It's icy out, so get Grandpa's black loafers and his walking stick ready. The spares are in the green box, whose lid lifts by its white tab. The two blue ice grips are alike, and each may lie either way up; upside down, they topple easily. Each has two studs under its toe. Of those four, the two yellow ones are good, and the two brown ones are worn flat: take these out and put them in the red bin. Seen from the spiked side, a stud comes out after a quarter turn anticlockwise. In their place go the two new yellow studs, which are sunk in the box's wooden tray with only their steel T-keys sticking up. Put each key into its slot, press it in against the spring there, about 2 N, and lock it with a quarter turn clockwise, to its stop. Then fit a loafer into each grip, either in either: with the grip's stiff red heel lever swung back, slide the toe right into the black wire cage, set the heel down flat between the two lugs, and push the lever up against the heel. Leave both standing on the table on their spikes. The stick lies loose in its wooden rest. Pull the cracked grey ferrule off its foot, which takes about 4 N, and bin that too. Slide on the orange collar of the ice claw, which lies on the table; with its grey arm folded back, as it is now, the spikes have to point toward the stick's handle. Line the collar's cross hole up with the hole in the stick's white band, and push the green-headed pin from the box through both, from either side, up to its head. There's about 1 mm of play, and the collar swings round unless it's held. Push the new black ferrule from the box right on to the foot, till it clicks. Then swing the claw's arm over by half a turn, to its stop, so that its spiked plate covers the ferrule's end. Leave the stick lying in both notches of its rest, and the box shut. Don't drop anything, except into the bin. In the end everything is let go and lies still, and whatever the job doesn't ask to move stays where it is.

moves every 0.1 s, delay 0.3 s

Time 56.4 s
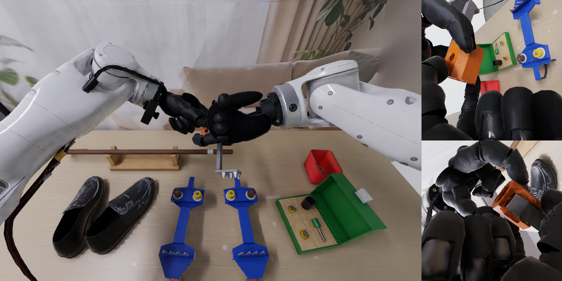C546 R503573324462589524593537510035e606547257 L503572328573494432543582539032e419555273

hold
hold
hold
hold
L501501499500500500521
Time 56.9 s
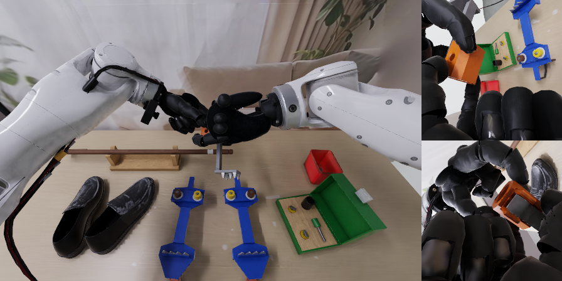C546 R502574324462589524592537510035e607547257 L503572328573494432543582539032e419555273

L501501499500500500521
L500501499500500500518
R501500499500500500469
R501500499500500500469
R500500499500500500469
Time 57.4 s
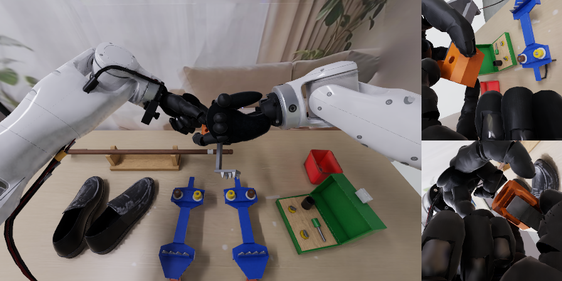C546 R502573324462589524592537510034e607547257 L503572328573494432543581539046e419555273

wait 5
L489502511501500501500
L478504521503499502500
L478504521503499502500
L485508514508499505500
L490513511514498508500
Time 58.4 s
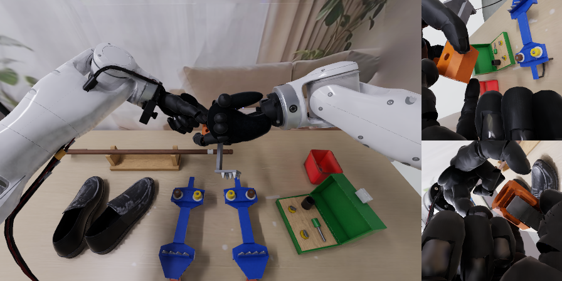C546 R503573324462589525592537510034e607547256 L499574332573496432542581541046e418554273

R505509506497506500490 L491515508517498508500
R510519513494513500490 L492516505517498508500
R514524515493515500490 L493517504517498509500
R513523514494515501490 L494516504517498509500
R513522515494515501490 L494517504516499509500
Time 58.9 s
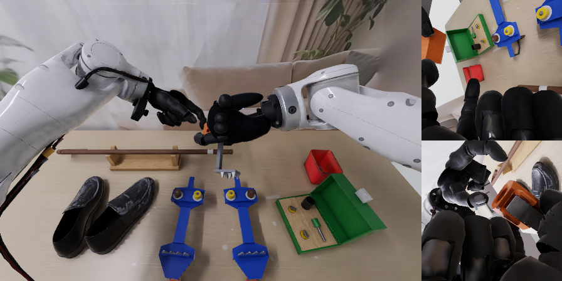C546 R504576326463590524593537503034e607547256 L493579338575517436532575558046e415553273

R513523514493514500490 L494517503516499509500
R514522515493515500490 L494517503517498509500
R514522516494515501490 L494517503517498509500
R514523516494515501490 L495518503516499509500
R514523516493515500490 L495518503516499508500
